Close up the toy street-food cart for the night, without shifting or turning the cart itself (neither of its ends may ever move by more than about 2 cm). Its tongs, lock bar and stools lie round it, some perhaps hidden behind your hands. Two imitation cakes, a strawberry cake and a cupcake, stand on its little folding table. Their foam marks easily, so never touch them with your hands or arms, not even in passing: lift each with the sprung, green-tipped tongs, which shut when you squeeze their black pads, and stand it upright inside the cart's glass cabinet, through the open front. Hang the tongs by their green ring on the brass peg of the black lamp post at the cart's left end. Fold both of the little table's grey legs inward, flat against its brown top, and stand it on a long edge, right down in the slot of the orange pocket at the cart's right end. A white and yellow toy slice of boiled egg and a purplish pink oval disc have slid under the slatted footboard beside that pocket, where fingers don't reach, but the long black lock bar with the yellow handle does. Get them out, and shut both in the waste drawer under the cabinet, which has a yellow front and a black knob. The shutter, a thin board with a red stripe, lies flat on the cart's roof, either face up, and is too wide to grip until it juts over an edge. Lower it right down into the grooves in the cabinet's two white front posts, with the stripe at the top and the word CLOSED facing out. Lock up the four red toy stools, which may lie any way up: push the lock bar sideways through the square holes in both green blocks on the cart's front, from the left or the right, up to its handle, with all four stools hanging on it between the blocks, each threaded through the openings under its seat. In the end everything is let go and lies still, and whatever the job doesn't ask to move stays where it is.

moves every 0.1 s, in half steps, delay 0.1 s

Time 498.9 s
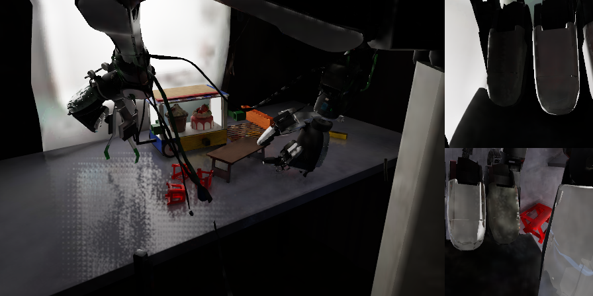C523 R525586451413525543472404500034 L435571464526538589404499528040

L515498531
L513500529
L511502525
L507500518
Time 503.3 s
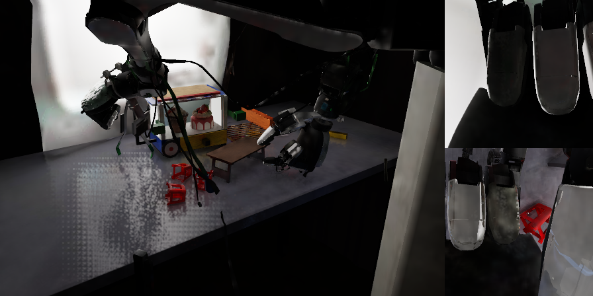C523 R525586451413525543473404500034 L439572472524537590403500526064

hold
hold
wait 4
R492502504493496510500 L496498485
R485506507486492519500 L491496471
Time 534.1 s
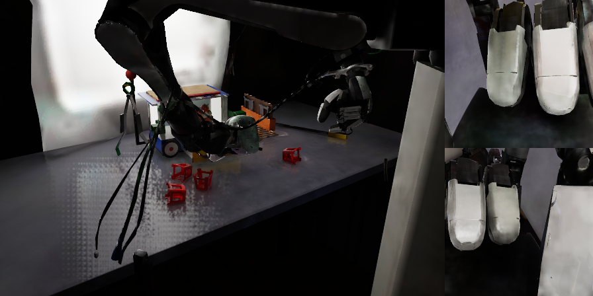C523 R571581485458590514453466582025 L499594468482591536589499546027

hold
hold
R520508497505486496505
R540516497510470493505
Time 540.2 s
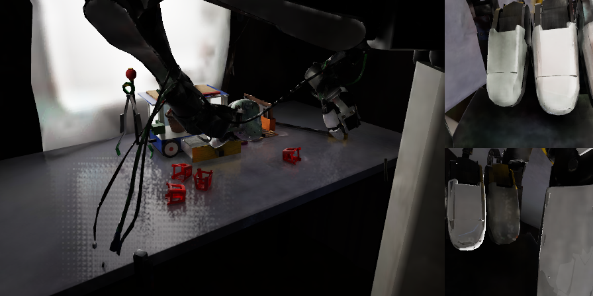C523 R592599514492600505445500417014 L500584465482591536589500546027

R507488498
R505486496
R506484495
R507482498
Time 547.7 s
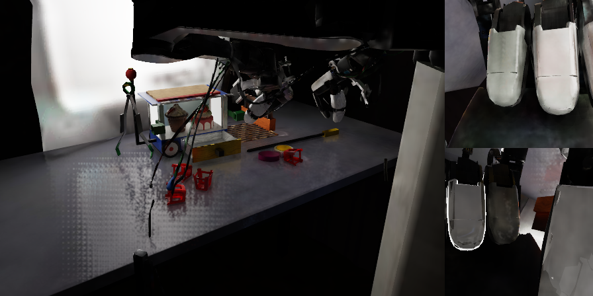C523 R584586520475596484529492405030 L522576487489599504559503580043

R485474494481530523500 L532510506502464491508
R486474495481528523500 L530514500501464488509
R485474494479530525500 L529520494499466487508
R486474495481530523500 L526528485498466486508
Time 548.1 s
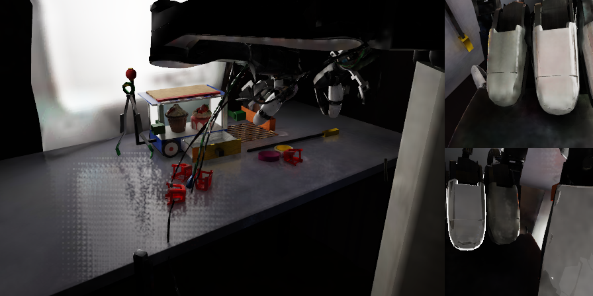C523 R581582517458588478512481403030 L526577488496600503536498593048

R486474495481530523500 L524532481498464486507
R486474495481530523500 L522534477497464488508
R486474495481530523500 L522536474497464488507
R486474495481530523500 L521536471498464486508
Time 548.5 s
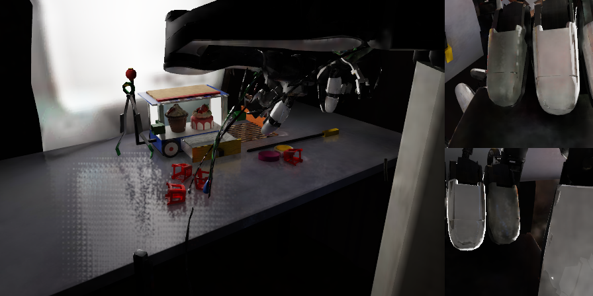C523 R578577515441577476497468405030 L529582484506600502511497599052

R486474495481530523500 L519538467498464486507
R486474495481530523496 L517538463495464486508
R488476496481530523500 L516538462495464486507
R488476496481530523500 L511526475496478492506
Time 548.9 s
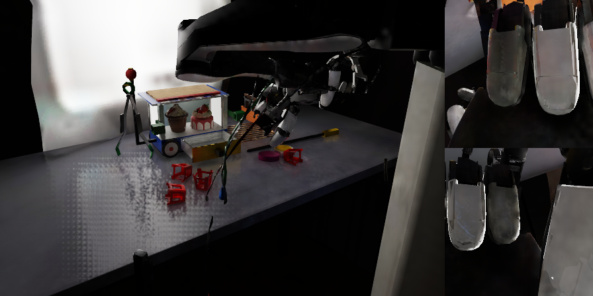C523 R574573513426564479485454413030 L531588478516599505484498599056

R489476495482530521500 L508512489497494500500
R488474493482530521500 L505504496
R489476495480530520500 L503504500
R487476491479530522500 L501504498
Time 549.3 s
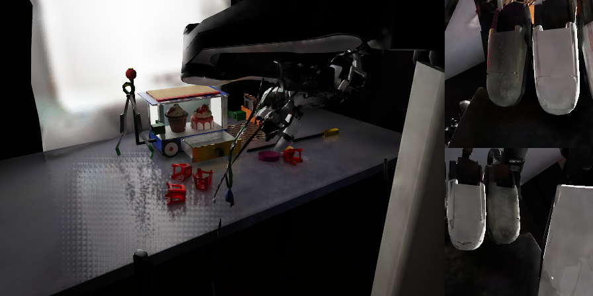C523 R572569511414550488475440424030 L532590476518598504478500598058

R487476491481530523500 L500504497
R487476491481528523500
R488478489482526521500
R488478489480528520500
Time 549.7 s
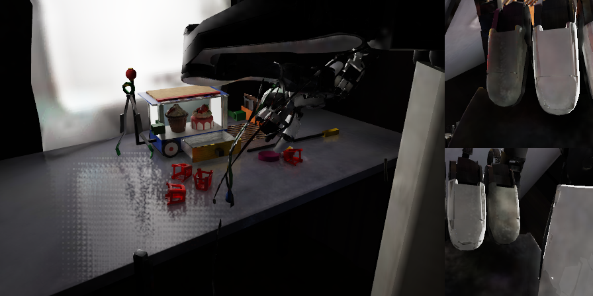C523 R569565510407536501471426439030 L532590476517598504478500598058

R489478487480528520500
R488478489481528523500
R488478489481526523500
R488478489480526520500
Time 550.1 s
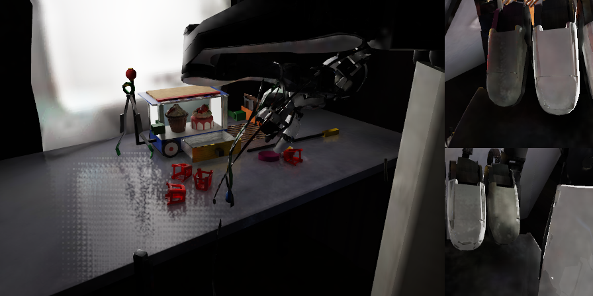C523 R566560508404523516473415456030 L532591476517598504478500598058

R488478489480528520500
R487478488482528521500
R488478486482526521500
R488478486482526521500
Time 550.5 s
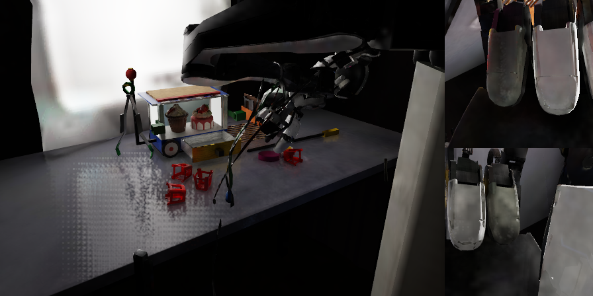C523 R563556506406512532479406473030 L532591476517598504478500598058

R488478486479528522500
R488480486481524519495
R488482489485520517495
R492484491489516515500
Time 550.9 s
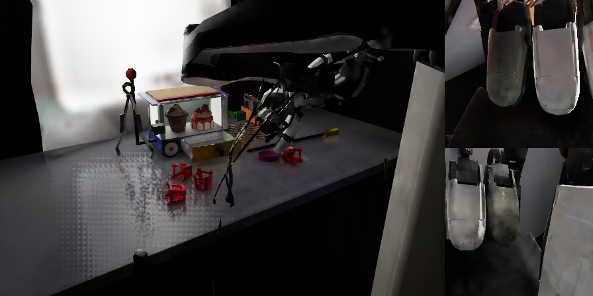C523 R561553503412505548488401489029 L532591476517598504478500598058

R495490494494510508500
R496492495494510508500
R494490495492512511500
R493488492489514512500
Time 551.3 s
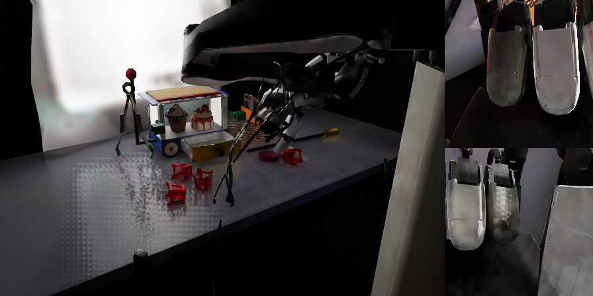C523 R560551502417502555494400496027 L532591476517598504478500598058

R493488492490512510500
R496492495495506506500
R498496499
hold
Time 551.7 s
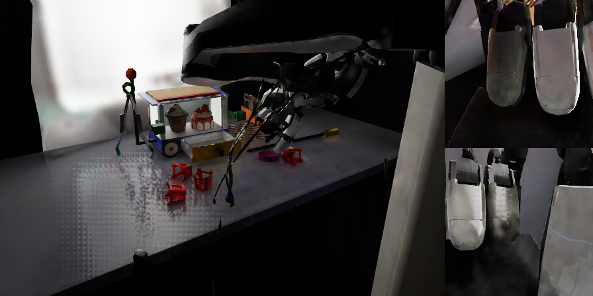C523 R559549501420501561499400501027 L532591476517598504478500598058

hold
hold
L500514500
L500526500
L501532498
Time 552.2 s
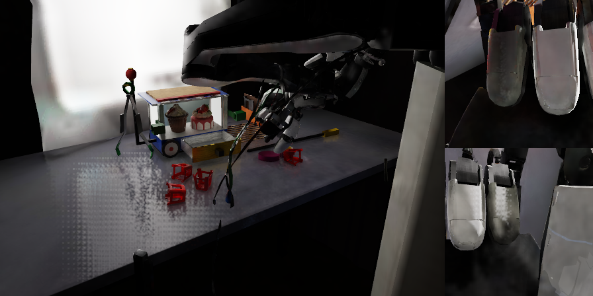C523 R559549501421501561500400501027 L532591476517598505478499598058

L502522497
L503518500
L502516501
L502518501
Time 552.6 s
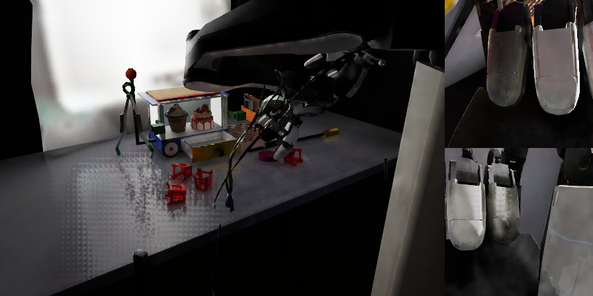C523 R559549501421501561500400501027 L532596476517598504478500598058

L500518500
L502516501
L502516501
L503510500498500499460
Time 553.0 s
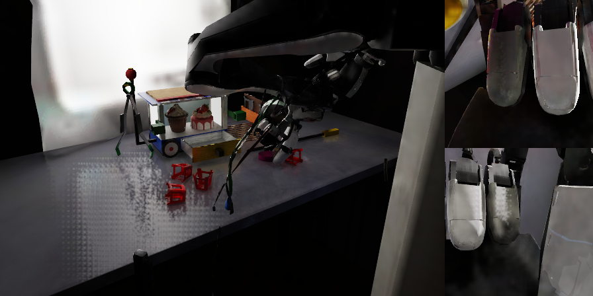C523 R559549501421501561500400501027 L532599476517598504478500598058

L503506500498500499460
L500502500501500498460
L500500500501500498465
L501502498500500500465
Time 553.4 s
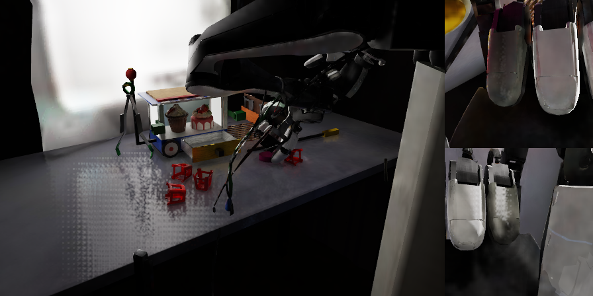C523 R559549501421501561500400501027 L532599476517598504478499598040

L501502498500500500465
hold
hold
hold
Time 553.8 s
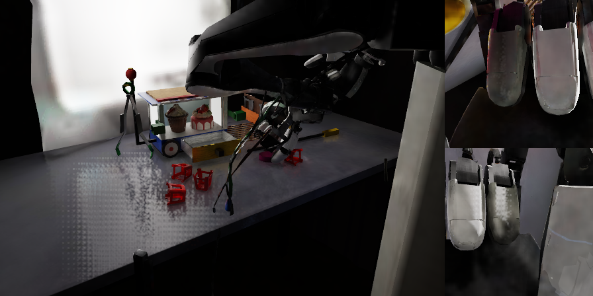C523 R559549501421501561500400501027 L532599476517598505478499598040

hold
L500468500
L500436500
L499422512500508503490
L497422525504516505490
L494444528501526508490
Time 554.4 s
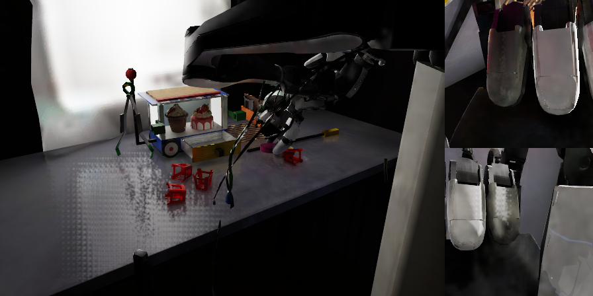C523 R559549501421501561500400501027 L533591476516599501482502598040

L494462528500534510490
L491468533502536511490
L486466537503538512490
L479460539506538509490
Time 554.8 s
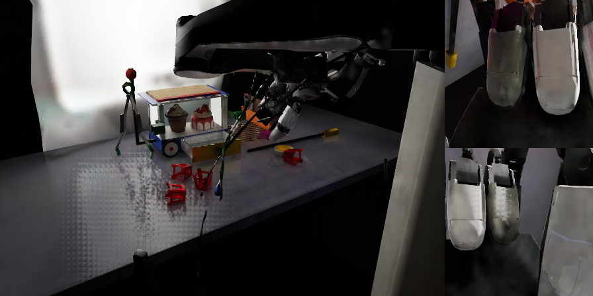C523 R559549501421501561500400501027 L532585480508600497505503600040

L475456541507538508490
L465448541510536507490
L460444540514536505490
L450436538516536502490
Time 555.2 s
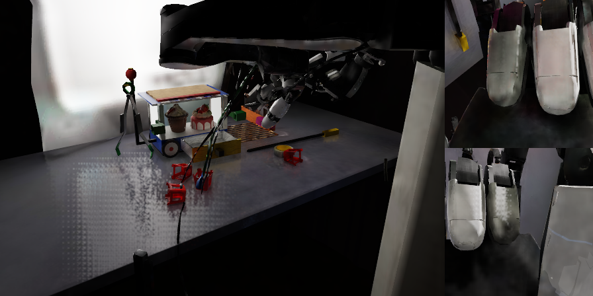C523 R559549501421501561500400501027 L530577487502600500532500595040

L444434533517536500490
L429430525518534499490
L421432516520532497490
L409442503518532499490
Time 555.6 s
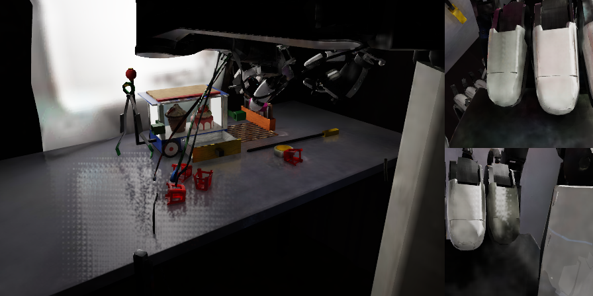C523 R559549501421501561500400501027 L524567492504599509558490581040

L398454494518532503490
L399484483514532508490
L405508477512530511490
L426540473504528515490
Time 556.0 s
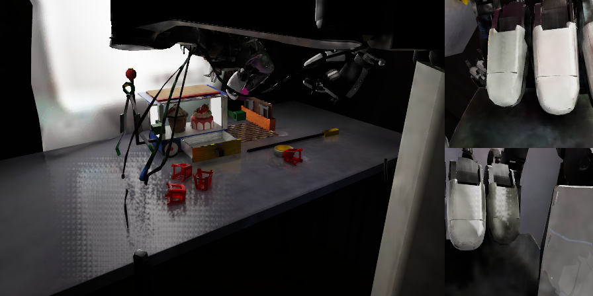C523 R559549501421501561500400501027 L510560491505598520577484562040

L441560472499528519490
L463550480498520516490
L479554485498518513490
L488556486498520513490
